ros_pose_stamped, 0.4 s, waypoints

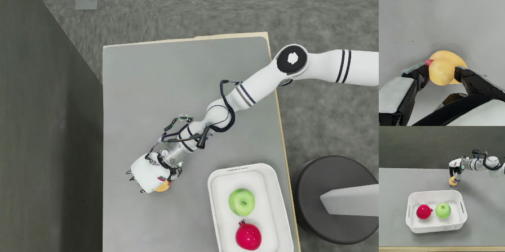R 573 130 52, -3 9 -100, 94 34 0, 29, tips 21 43 156, 19 96 163, 3 66 88, -17 69 81, -37 69 77. Camera 495 216 961, -2 -27 -96, -100 9 0
pose: {position: {x: 0.5735, y: 0.1297, z: 0.0519}, orientation: {x: -0.574, y: -0.818, z: -0.028, w: 0.037}}
gripper: {position: 0.0287}
thumb: {thumb_x: 0.0214, thumb_y: 0.0432, thumb_z: 0.1561}
index: {index_x: 0.0190, index_y: 0.0960, index_z: 0.1632}
middle: {middle_x: 0.0028, middle_y: 0.0661, middle_z: 0.0878}
ring: {ring_x: -0.0166, ring_y: 0.0687, ring_z: 0.0815}
little: {little_x: -0.0365, little_y: 0.0693, little_z: 0.0768}

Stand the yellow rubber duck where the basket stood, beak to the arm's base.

pose: {position: {x: 0.5727, y: 0.1350, z: 0.0425}, orientation: {x: -0.563, y: -0.825, z: -0.023, w: 0.035}}
gripper: {position: 0.0000}
